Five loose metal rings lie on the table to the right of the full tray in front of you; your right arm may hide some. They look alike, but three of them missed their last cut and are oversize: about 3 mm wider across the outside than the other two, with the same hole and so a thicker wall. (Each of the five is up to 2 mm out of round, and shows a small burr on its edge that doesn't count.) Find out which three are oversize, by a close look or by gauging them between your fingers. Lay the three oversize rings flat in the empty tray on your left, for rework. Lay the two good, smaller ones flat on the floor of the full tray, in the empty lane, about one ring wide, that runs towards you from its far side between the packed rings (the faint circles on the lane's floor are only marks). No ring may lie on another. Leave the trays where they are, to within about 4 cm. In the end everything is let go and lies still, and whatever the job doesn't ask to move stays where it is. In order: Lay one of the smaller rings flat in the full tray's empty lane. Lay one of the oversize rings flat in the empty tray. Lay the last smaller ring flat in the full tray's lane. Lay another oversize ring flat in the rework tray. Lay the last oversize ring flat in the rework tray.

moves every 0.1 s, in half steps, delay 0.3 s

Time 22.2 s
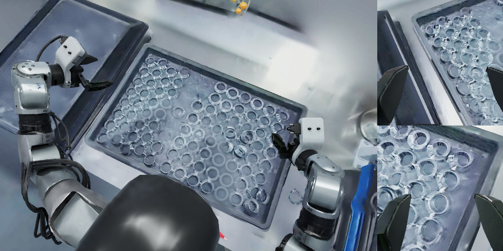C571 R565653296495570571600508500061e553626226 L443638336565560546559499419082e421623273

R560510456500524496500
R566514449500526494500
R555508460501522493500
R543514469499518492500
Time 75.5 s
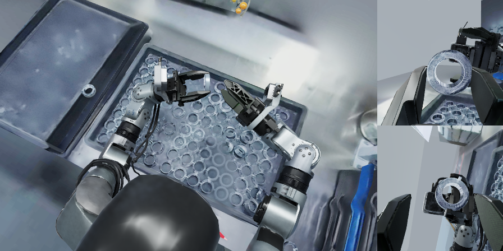C571 R518621316431491571506598518061e543623244 L510625320592460500502505400042e452642276

R527508476501506491500 L441518520486490512490
R531508474501508487500 L439516519486488512490
R537514469500510485500 L431520522485486515490
R535514470498510486500 L435516520485488515490
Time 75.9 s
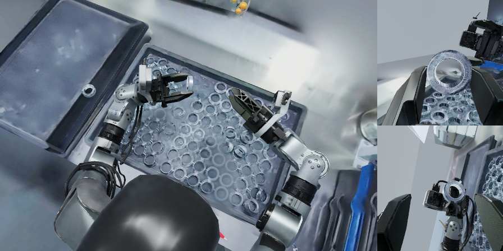C571 R523622312433494574511598519061e545626240 L501630322595470506505497400042e443641274

R541516468498510484500 L435514520484486513490
R546522464496514480500 L427516522484484513490
R542524465497512482500 L432512519486486512490
R543524463496514480500e517510452 L430510520486484512490
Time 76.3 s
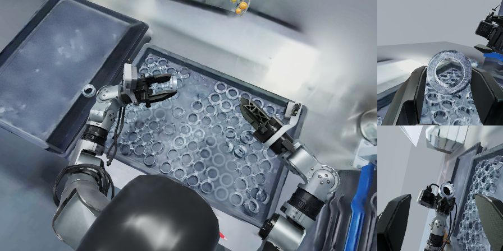C571 R529625308436499577520596518061e547629235 L490634324597481514512488401042e436640272

R552532459495516476500 L423516519483484516490
R546528464493516479500 L431512518486484514490
R542528465493516477500 L431510516486484514490
R550534460490520476500 L424512514486482514490
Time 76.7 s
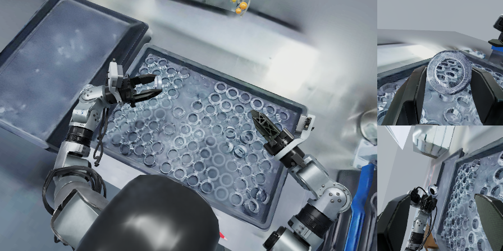C571 R537629301444509582533594512061e549631228 L479638327597493523521481404042e429637270

R547530463491518478500 L430508514488482514490
R547532461490520476500 L428506515488482514490
R551538455487522473500 L421508513485480515490
R544532460488520477500 L432506513488482514490
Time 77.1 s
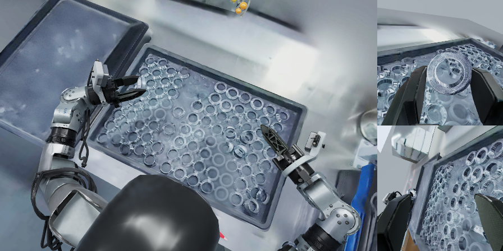C571 R544635294454521586546589504061e551633219 L468642329595506531531475408042e424633268

R545532458486522476500 L430504509488480514490
R549538452483524475500 L422506511485478517490
R540530460487520479500 L433504510488482514490
R538524456486520478500 L433502510488482514490
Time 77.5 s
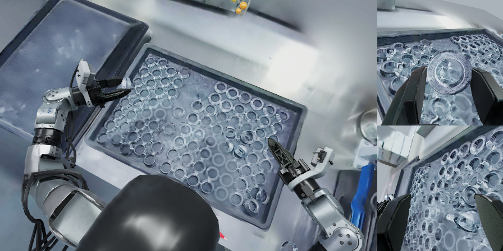C571 R551641288466532589558581493061e550634212 L457645330591518538542471414042e420629266

R542532446481524475500 L423508508486478519490
R533528454484520483500 L436504507492482516490
R530520453485520480500 L434506508490480517490
R535526442482524477500 L428508508486478519490
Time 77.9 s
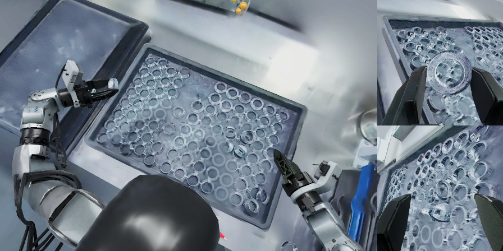C571 R557647280481543588566572479061e549635205 L446648330584531544553468421042e417625265

R536534425477528475500 L412514506482474525490
R535530423477530475500 L412514506482474525490
R531528418475532476500 L413516504483472527490
R528524415474532474500 L416518502483472527490
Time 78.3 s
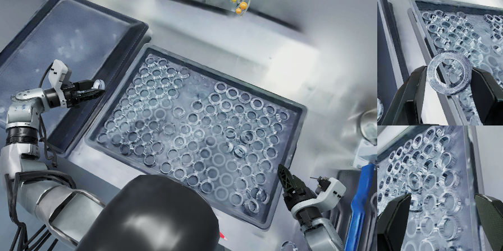C571 R562651271497554584571560464061e545636198 L436650331575544549564469430042e415621265

R519514442482522482500 L444512500488480518490
R518514439482522483500 L447508502489482520490
R517518426478526483500 L444514500485480521490
R514518436479522487500 L450510499489482520490
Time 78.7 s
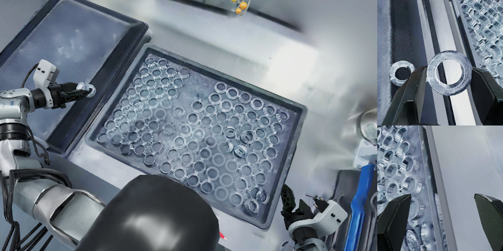C571 R565656258519564575571544445061e539637189 L423654331561559553577472442042e414617266

R514514436479524487500 L452514498489480520490
R512516424477528486500 L447518498486478523490
R510520409472532485500e453484454 L446518501483476527490
R509516416472530485500e460482460 L449520497483476527490
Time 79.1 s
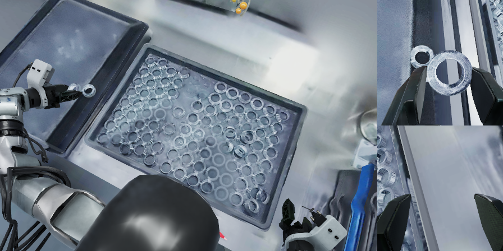C571 R567658249532568565567532433061e534636184 L416656331549569553584477452042e414615267

R511512433478526488500 L459518495487480521490
R506514441479524491500 L466514497489484520490
R506516446480524493500 L472510501492486516490
R505516448479522496500 L473510498492486516490
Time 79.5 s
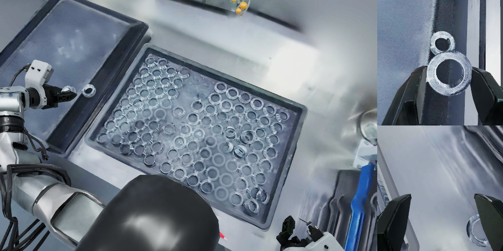C571 R568660237546573551558519421061e528635179 L410660330534579551592484463042e415613269

R505514455481520497500 L474508495491488515490
R503512460484516498500 L477504497492490512490
R499514466485516500500 L480506498493488514490
R500518468485516500500 L475510497493486516490
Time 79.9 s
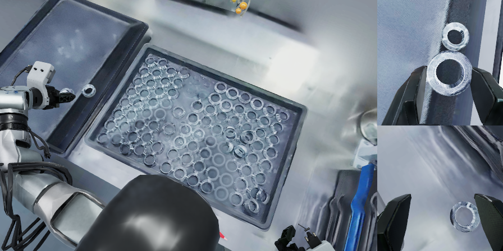C571 R568661231554575539549511413061e524635177 L407663330524584548595490470042e416614270

R499520470483518501500 L480512498492486516490
R500518470483518501500 L481512497491486515490
R502514473485514500500 L480510493493488514490
R502512478489510500500 L482504492495492509490
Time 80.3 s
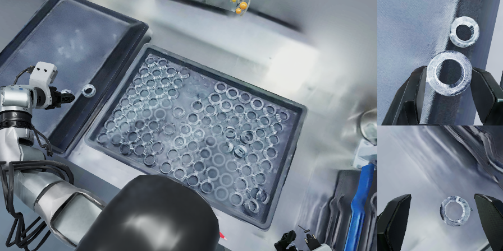C571 R568662228557576531542506409061e523636178 L406665330516587546597495475042e417614271

R501510480492506501500 L485498495500496504490
R502510480492506501500e499488487 L487496499
R502508480491504499500 L487494499
R502508480493504499500 L490492502
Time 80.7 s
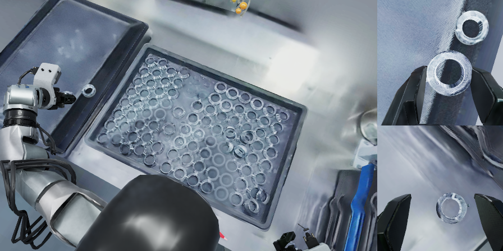C571 R568663227559577525537502407061e523637179 L406667330510590543598499479042e417614272

R502508480494504500500 L490492502
R502506480493504499500 L487494501
R502506480493504499500 L487494501
R504506479493504499500 L487494501
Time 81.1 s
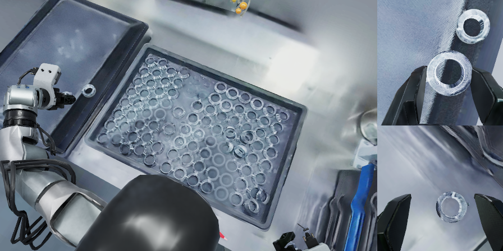C571 R568664226558578525537502407061e524636178 L405667330509590543598500479042e417614272

R504506479493504499500 L487494499
R504506479491504499500 L487494499
R504506479491506499500 L488494498
R504508479491504499500 L488494498
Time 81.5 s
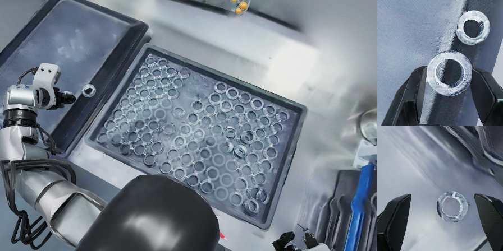C571 R567664227558577525537503407061e523636178 L405667330509590543598500479042e417614272

R501508482494504500500 L489494500
R501508482494504500500 L487494501
R501508480494504500500 L487494501
R502508480492504501500 L487496499
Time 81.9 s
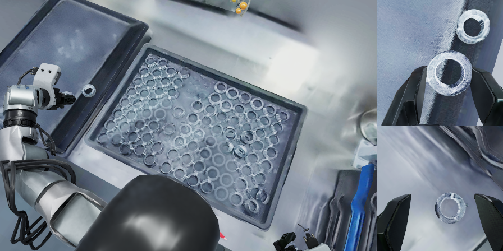C571 R568663226559577524536502407061e524636178 L405667330509590543598500479042e417614272

R503508481492504501500 L487494499
R503508481493504499500 L487494499
R501508480494504500500 L488494498
R503506481493504499500 L488494498
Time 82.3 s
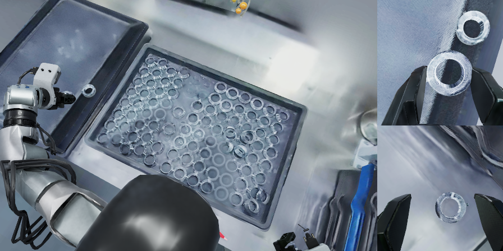C571 R568664226559577524536502407061e523636178 L405667330509590543598500479042e417615272

R503506481491504499500 L488494498
R502506480491504499500 L489494500
R502508480493504499500 L487494501
R501506482494502500500 L487494499
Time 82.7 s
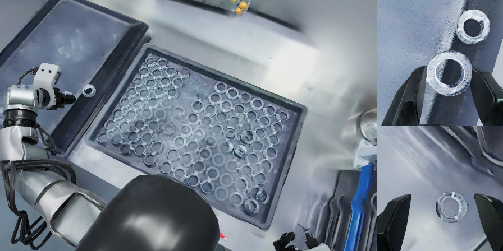C571 R568664226558578524536502407061e523636178 L405667330509590543598500479042e417615272

R504506483493502499500 L487494499
R505506481493504499500 L487494499
R502506480493504499500 L488494498
R502506480493504499500 L487494499
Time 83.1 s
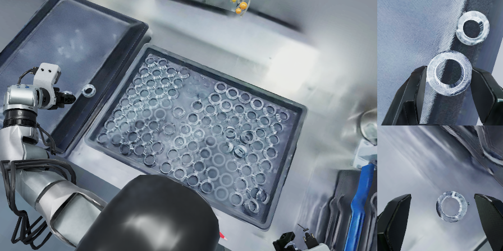C571 R568664226558578524536502407061e523636178 L405667330509590543598500479042e417615272

R502506480491504499500 L489494500
R504506479491504499500 L489492500
R503506481493504499500 L487494499
R503508481494504500500 L488494498
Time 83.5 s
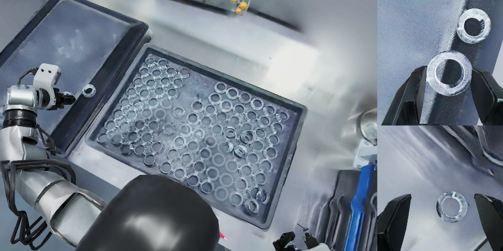C571 R568664227558577525537502407061e523636178 L405667330509590543598500479042e417615272

R503508481494504500500 L489492500
R503506481493504499500 L489494500
R503506481493504499500 L489494500
R503506481493504499500 L487494501
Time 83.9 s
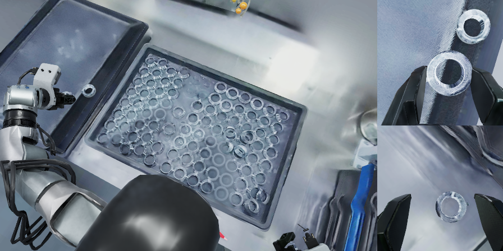C571 R568664226558577524536502407061e523636178 L405667330509590543598500479042e417615272

R501510476490490502500 L483516501
R499512472487476505500 L476540499
R499518466486466508500 L474548495
R498522468489466509500 L474538495499496507490
R499536466489466509500 L478520494498498505490
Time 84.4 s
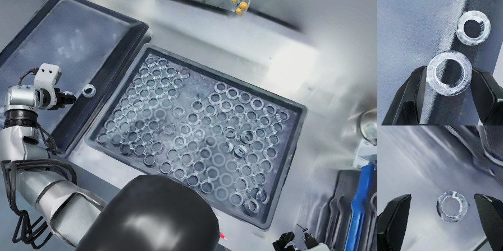C571 R567664226557578526541502409061e524635177 L405669330510589543598499479042e418616272

R504546464486468508500 L481504495
R506556463484480504500 L480498493
R508560466485492500500 L485496495
R506552472490500498500 L483496496
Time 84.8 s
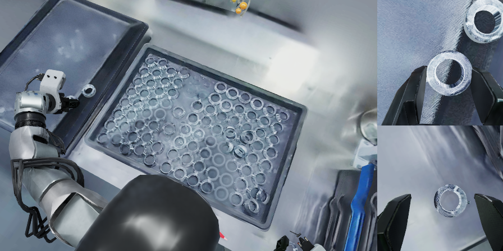C571 R566667225544581538561504421061e525631173 L405675330510590543598499479042e420619274

R506544472490502498500 L483496496
R506528472491502499500 L483496496
R505516474491504499500 L486496497
R505510474491504499464 L486494497502496504521
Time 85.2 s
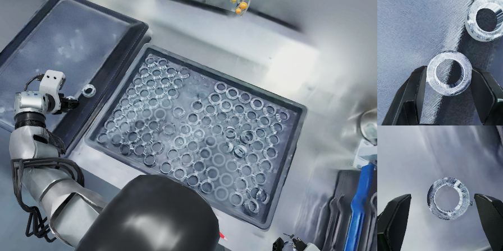C571 R566675224540583539567503426061e524630172 L404676330510590543598499479042e420619274

R505508474490504498464 L486494497502496504521
R503508475491504499476 L488494498501496502516
R503508475490504498483 L489494500
R503508475491502499483 L487494499
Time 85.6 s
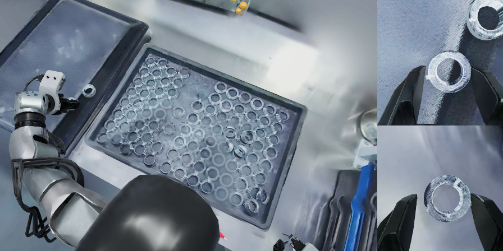C571 R566677224540583539567503426046e524630172 L404676330509590543598500479053e420619274

R503508475491502499483 L485498495
R505508474491502499490 L485496495
R505488474491502499490 L487474495502500499505
R505468474493498499490 L488454496505504496505
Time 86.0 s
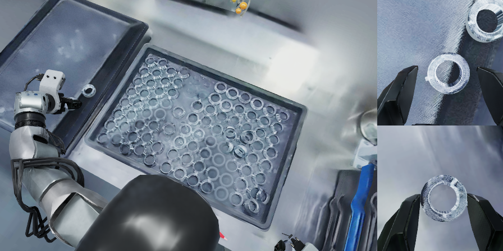C571 R566677224540583539567503426042e524630173 L404676330510590543598500479061e420619274

R503446497502486504490 L500442500513514484500
R502440514508478510490 L511444506520522475500
R497446536514476514490 L518452506522524474500
R496454547519480514490 L520454507522522476500
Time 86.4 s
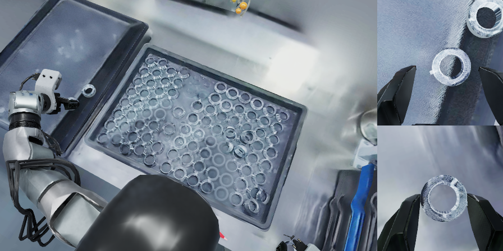C571 R566674224539583540569503428042e525629172 L403672329512589543597498476065e418617272

R497466540516486513490 L517462504518516480500
R495472541516488513490e532486509 L522462506518516480500
R494474548519488514490e531490511 L526466505516516481500
R495476550520490511490 L525470503514514481500
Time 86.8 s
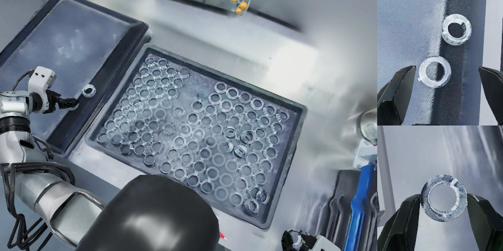C571 R565663233526579555579515441042e533626173 L408666330532581549591487462065e416616270

R491478551521492513490 L531470502516516481500
R488480555521492515490 L538470504517518478500
R489482548519494514490 L533474501516516481500
R487486547517494515490 L538472504516516481500
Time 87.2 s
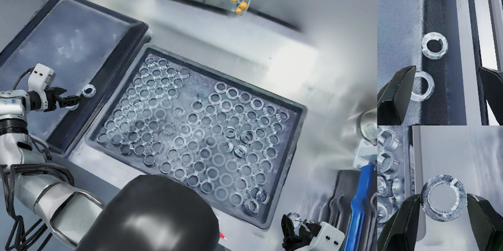C571 R563658244515573567583528452042e539626176 L414661330547572551585480451065e416616269

R482484551519492516490 L545470503518518480500
R486486545517492515490 L540472503516516481500
R482488546516494517490 L545470503518516480500
R478486550518492518490 L549470504517516478500
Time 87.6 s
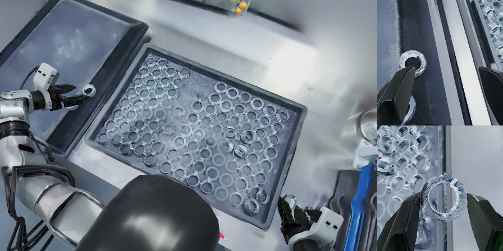C571 R560653255504563578583541463042e543628182 L422658331561561550576475440065e416618268

R480488545516494517490 L545472503516514481500
R477490544514494518490 L546470502516514481500
R473486550517492519490 L553470502518516480500
R474488547515492520490 L550472501518516480500
